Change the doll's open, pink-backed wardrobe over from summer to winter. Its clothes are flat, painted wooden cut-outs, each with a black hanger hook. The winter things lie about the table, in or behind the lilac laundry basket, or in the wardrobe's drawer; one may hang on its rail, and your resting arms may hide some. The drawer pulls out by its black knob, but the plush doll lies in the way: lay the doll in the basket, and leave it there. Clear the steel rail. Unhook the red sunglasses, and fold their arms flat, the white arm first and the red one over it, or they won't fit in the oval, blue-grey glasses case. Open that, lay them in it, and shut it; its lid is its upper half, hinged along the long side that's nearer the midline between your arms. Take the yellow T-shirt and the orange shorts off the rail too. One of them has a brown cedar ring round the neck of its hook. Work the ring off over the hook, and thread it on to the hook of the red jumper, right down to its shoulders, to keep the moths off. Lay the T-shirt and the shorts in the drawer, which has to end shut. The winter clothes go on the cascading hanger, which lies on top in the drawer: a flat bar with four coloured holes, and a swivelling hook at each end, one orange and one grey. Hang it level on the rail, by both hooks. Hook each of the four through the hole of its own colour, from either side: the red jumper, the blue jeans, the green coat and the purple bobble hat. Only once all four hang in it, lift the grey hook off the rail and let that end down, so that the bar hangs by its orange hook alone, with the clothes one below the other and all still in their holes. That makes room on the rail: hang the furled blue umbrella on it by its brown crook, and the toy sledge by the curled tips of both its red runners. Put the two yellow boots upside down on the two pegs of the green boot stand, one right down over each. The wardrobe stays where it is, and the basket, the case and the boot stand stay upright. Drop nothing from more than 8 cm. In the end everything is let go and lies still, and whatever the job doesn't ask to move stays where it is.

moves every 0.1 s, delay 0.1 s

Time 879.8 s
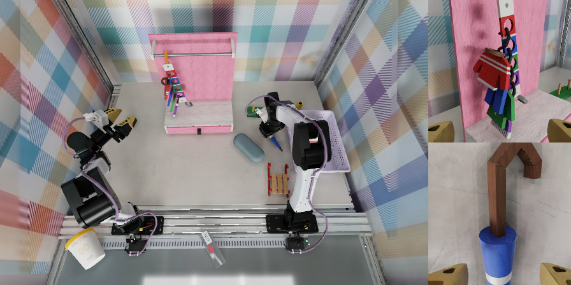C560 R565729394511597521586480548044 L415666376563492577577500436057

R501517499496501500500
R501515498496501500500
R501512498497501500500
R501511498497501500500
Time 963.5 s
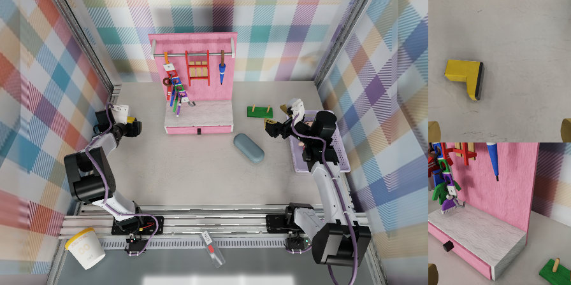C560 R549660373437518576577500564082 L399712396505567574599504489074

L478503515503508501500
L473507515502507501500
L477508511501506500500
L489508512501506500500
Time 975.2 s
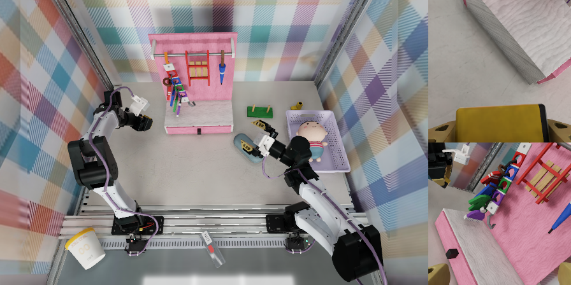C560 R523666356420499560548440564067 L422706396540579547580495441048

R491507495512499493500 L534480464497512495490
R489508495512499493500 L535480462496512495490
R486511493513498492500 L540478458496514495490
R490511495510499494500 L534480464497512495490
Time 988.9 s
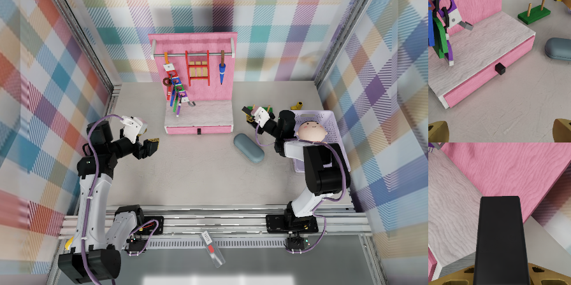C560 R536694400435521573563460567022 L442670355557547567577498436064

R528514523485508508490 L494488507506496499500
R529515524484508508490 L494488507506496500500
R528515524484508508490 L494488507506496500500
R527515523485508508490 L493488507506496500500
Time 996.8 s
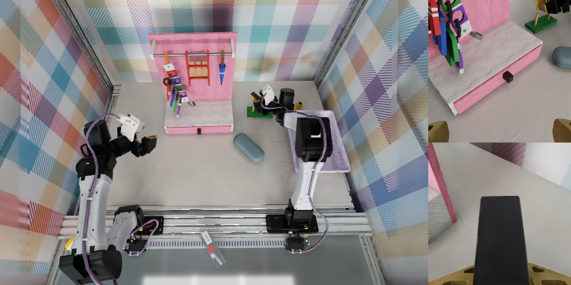C560 R547712431444542572577495563022 L440667357555543571579500438064

hold
R498500500
R497501500
R496503500
R495503500
R497502500
hold
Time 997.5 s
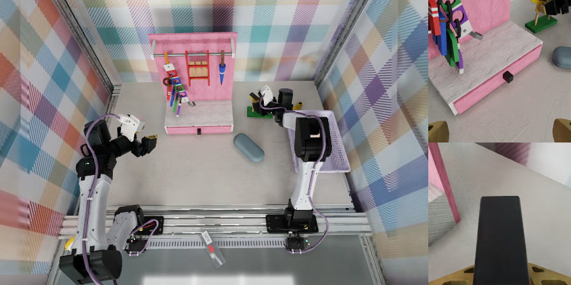C560 R545713431443542571577496564022 L440667357555543571579500438064

R501499501
R502499501
R502499501
R502499501
R502499501
R502499501
R502499501
R502500501
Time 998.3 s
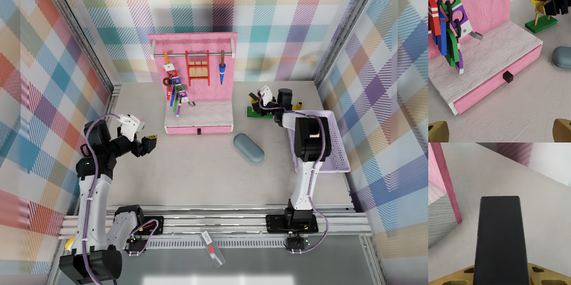C560 R545713431443542571576496564022 L440667357555543571579500438064

hold
hold
R501502499
R501502499
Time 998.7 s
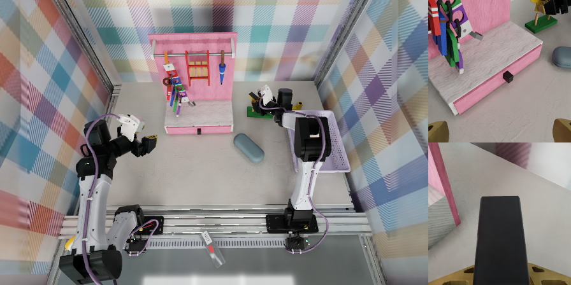C560 R545713431443541571577495564022 L440667357555543571579500438064

R501502499
R501502499
R501502499
R501502499
R501502499
R501502499
R500502499
R500502499
R500502499
R500502499
R500502499
R501504498499499500490
R502507498498500500490
R501510498
R500512498497499500490
R500512499497499500490
R500511499
R500510499498499500490
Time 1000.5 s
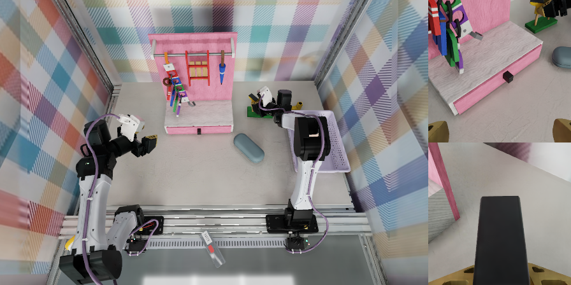C560 R545716431443543570577497564022 L440667357555543571579500438064

R500508500
R500510500498499500490
R500513500497499500490
R500513499496499500490
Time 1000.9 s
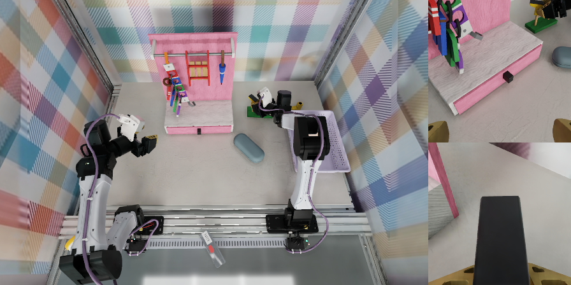C560 R545718431443544570577497564022 L440667357555543571579500438064

R500510500
R500507500
R499506501498499500490
R499508501
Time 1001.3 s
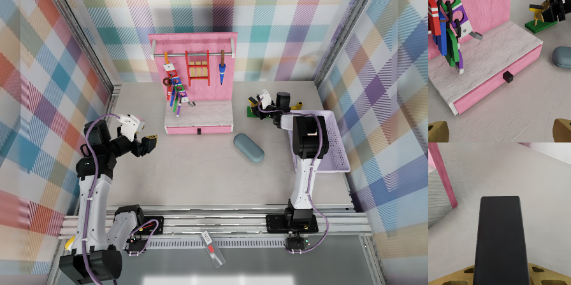C560 R545721431444545569577498564022 L440667357555543571579500438064

R499508501498499500490
R499506501
R499506502498499500490
R499506502
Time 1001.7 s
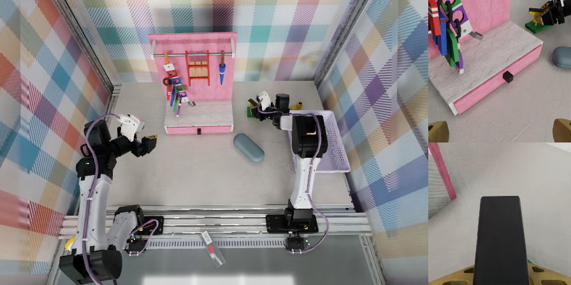C560 R546724430444547568577500564022 L440667357555543571579500438064

R499506503
R499502503
R499500503
R499500503
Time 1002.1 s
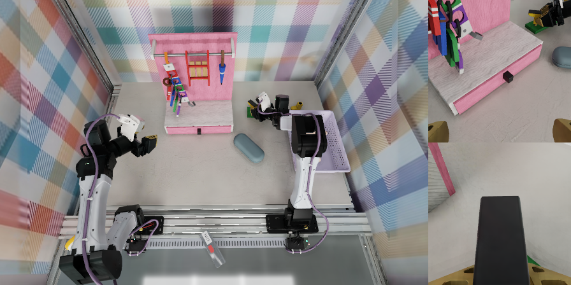C560 R546726430444547568577500564022 L440667357555543571579500438064

R499500503
R499500503
R499500503
R499500502
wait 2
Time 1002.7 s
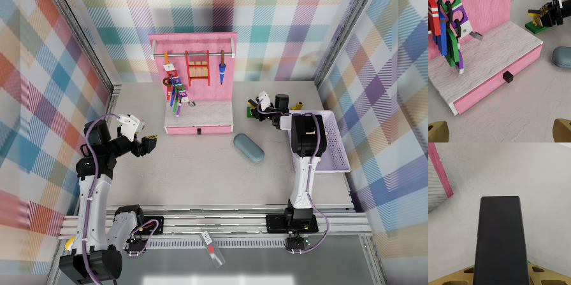C560 R545726431444547568577500564022 L440667357555543571579500438064

hold
hold
hold
hold
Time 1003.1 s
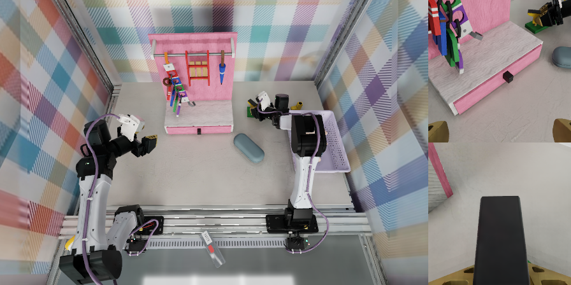C560 R545726431444547568577500564022 L440667357555543571579500438064

hold
R500500499499499500514
R500500499499500500512
R500500499500500500511
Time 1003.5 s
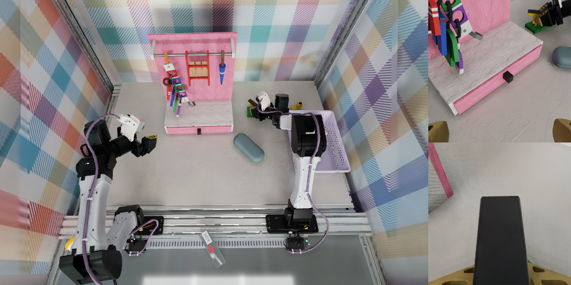C560 R545726431444548567577501564028 L440667357555543571579500438064

hold
R502498498
R503497496
R511491488500502500500
R518486479500503500500
R524474467497509498500
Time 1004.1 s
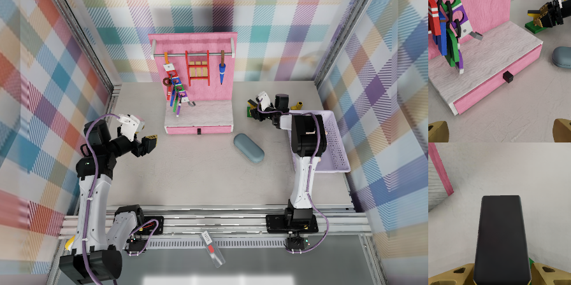C560 R546727430444549567577502564033 L440667357555543571579500438064

R526456462496513496500
R522443466495517493500
R519446469492521491500
R530460474486523492500
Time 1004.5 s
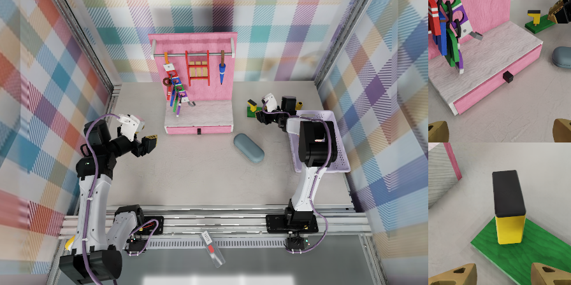C560 R553713420454554571584501554033 L440667357555543571579500438064

R541474474479524494500
R548483481478521496513
R552479488481519498513
R555475491484518499508
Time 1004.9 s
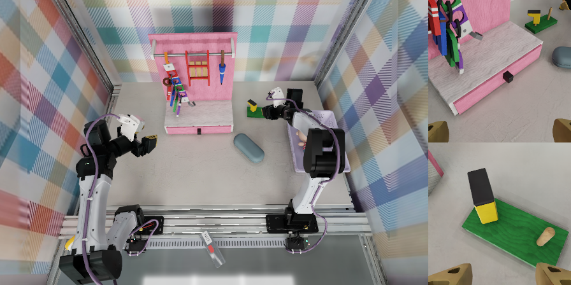C560 R561708416467567567591505540042 L440667357555543571579500438064

R540482491488513499500
R536490493488511498500
R537500495486511498500
R545502500485512497500
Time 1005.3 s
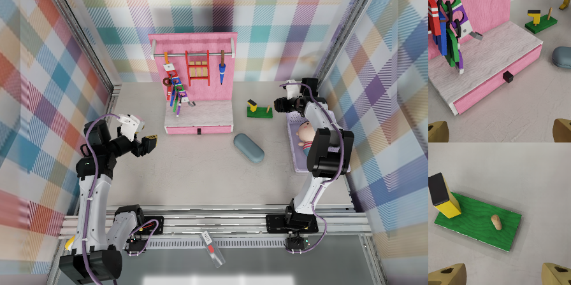C560 R575700417475574563596509528046 L440667357555543571579500438064

R539504498488510497500
R538509498489509495500
R537513500489508494500
R543514507489507492500
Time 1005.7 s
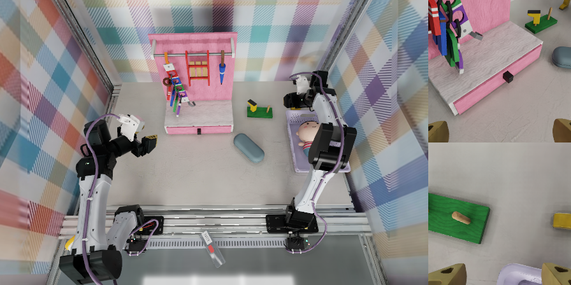C560 R587700420482580558598509519046 L440667357555543571579500438064

R536512504491506493500
R537513503491506492500
R536514503491505491500
R538513508492505490500
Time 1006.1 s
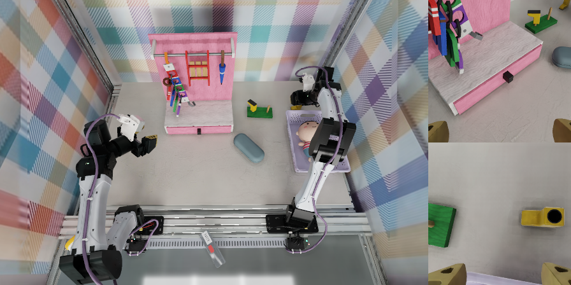C560 R597703425488584553599505513046 L440667357555543571579500438064

R536515504492505491500
R527518500492504493500
R518519499493503495500
R511518500494502496500
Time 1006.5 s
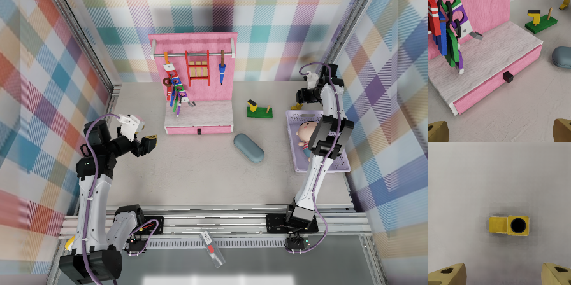C560 R605708429494587550600501510046 L440667357555543571579500438064

R509516500495501496500
R509513500496501496500
R508510500497501496500
R508509500497501496500
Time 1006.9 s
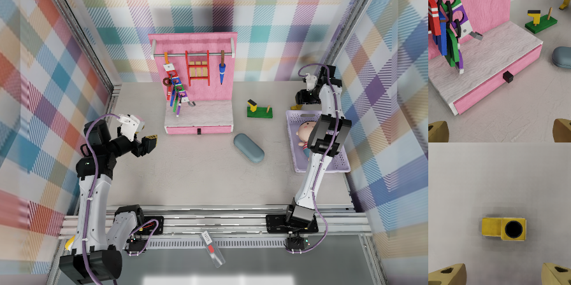C560 R606712430494588548600501510046 L440667357555543571579500438064

R508509500497501497500
R508510500497501497500
R507509498496501497500
R507507496497501497500
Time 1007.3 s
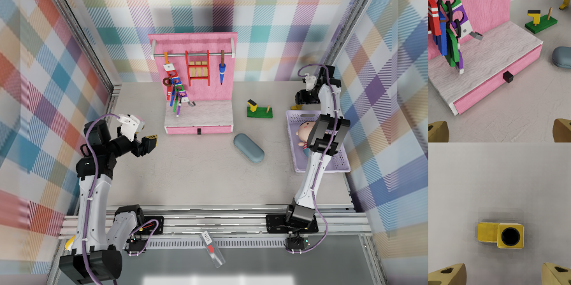C560 R606714431494588547600501510046 L440667357555543571579500438064

R506504496497501497500
R506503495497501497500
R506503495497501497500
R506503496498501496500
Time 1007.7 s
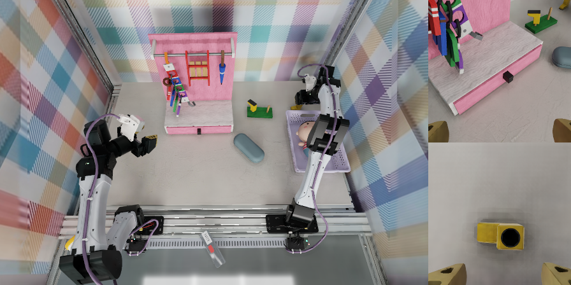C560 R606715431494588546600501510046 L440667357555543571579500438064

R506504496498501496500
R506504496498501497500
R506504496498501497500
R506504496498501497500
R506504496498501497500
R506504496498501497500
R506504496498501497500
R505504496498501497500
R504504496498501498500
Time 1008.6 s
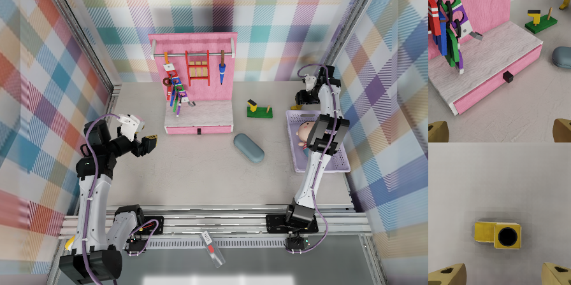C560 R607715431496589546600499509046 L440667357555543571579500438064

R502503496
R502503497
R501503497
R501503497
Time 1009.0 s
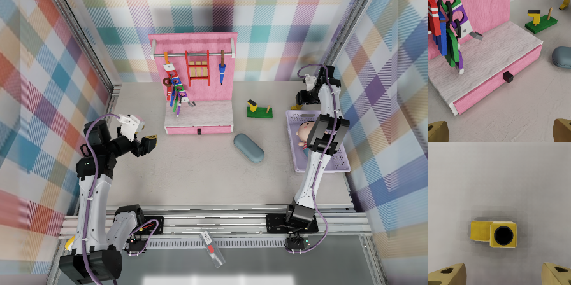C560 R608715431497589546600498509046 L440667357555543571579500438064

R501503497
R501503497
R501503497
R501503497
R501503497
R500503497
R500503497
R500512502
R500520505498500501500
R501525507
R501523510
R501512512501500500500
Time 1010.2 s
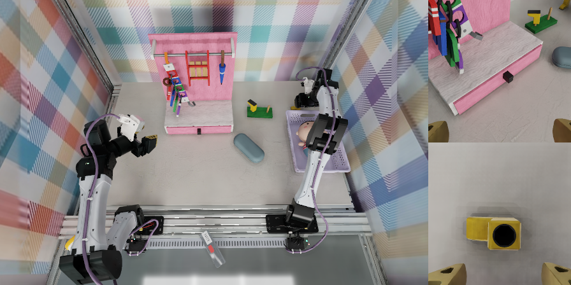C560 R608722430496591541600500509046 L440667357555543571579500438064

R501497514504499499500
R501493514505499499500
R500496512504499499500
R499501511
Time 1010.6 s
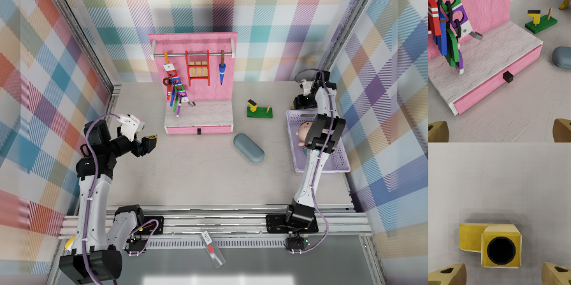C560 R608725432496591541600500509046 L440667357555543571579500438064

R498504511
R498504511
R498502513503499499500
R498498513504499499500
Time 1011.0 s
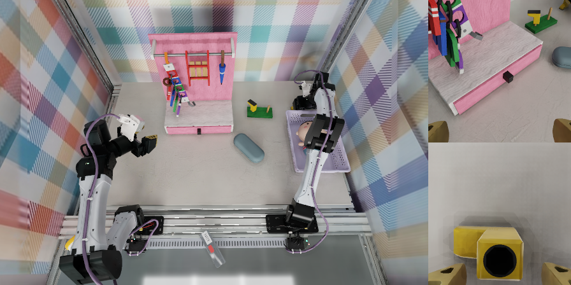C560 R608729433496592539600501509046 L440667357555543571579500438064

R498495512504499499500
R497494509503499499500
R497493509503499499500
R497494508503499500500
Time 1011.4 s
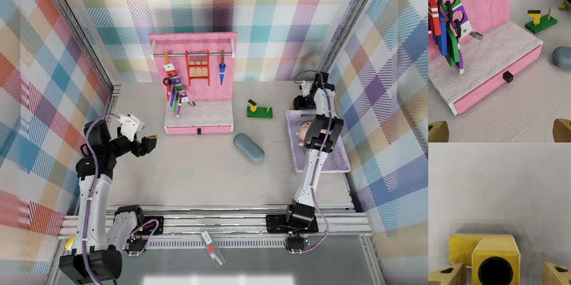C560 R609729434496591541600500509046 L440667357555543571579500438064

R497495506
R496496506
R496496506
R496496506
R496496506
R496495506
R496495506
R495496505
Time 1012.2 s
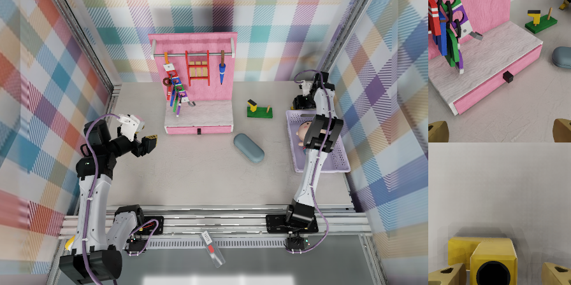C560 R609729434497591541600500509046 L440667357555543571579500438064

R495496505
R495496505
R495496505
R495496505
R495496505
R495496505
R495496505
R495496505
R495496505
R495496505
R495496505
R495496505
R497496504
R498497503
R498499502
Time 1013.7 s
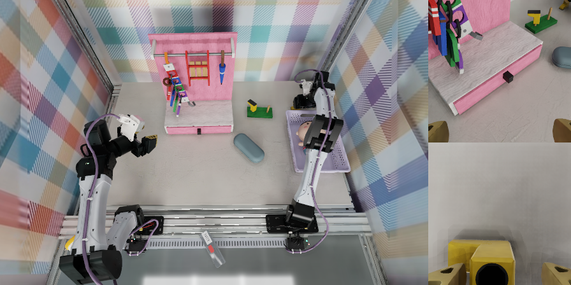C560 R609728435497591542600499509046 L440667357555543571579500438064

R498499502
R498499502
R498499502
R496501502
R494503502500499500500
R494503501
R495503501
R495503501500499501460
R496503501500500501460
R496503501500500500475
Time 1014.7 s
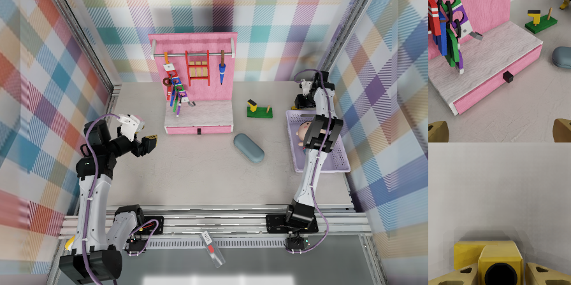C560 R609728435497591542600499509024 L440667357555543571579500438064

R496503501500500500478
R496503501500500500478
R496503501500500500478
R496503501
R496503501
R497503501
R499503500
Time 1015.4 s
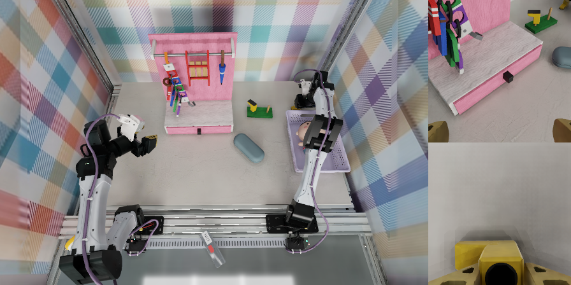C560 R608728436496591542599499510024 L440667357555543571579500438064

R501503499
R502503499
R501503499
R501503499
R501503499
R502503499
R501503499
R501503499
R501503499
R502503499
R502503499
R501503499
R501503499
R502503499
R501503499
R501503499
R501503499
R502503499
R502503499
R501503499
R501503499
R502488499501501500490
R503472499502501500490
R499449498506500499490
R494427498511500498490
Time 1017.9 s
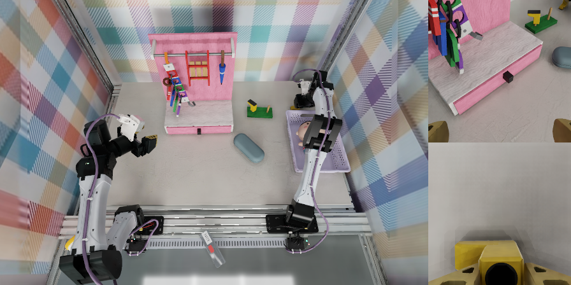C560 R607726436496590542599499510024 L440667357555543571579500438064

R481414494513499497490
R482420495512499497490
R475415497514498497490
R470420495513499498490
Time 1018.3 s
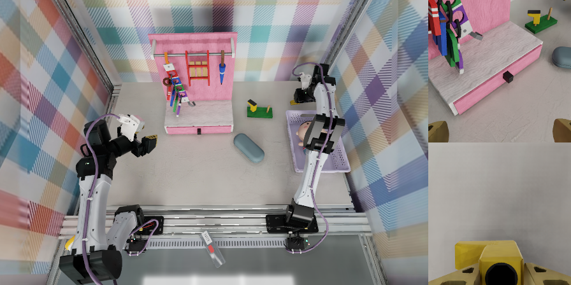C560 R602712435496588548599497513024 L440667357555543571579500438064

R466422490512499498490
R463417488512499498490
R475432489510500499490
R477432487510501499490
